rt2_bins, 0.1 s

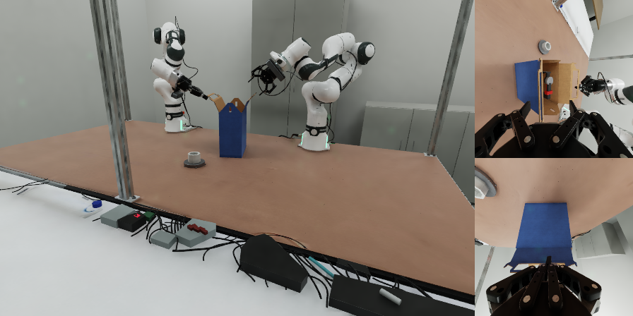R 294 -56 310, -27 81 -52, -95 -32 0, 0. L 238 216 364, 23 -71 -67, 23 -63 75, 89. Camera 1665 804 487, -85 -41 -32, -43 90 0

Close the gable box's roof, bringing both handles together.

0 126 134 125 128 128 128 255 131 119 122 128 127 127 0
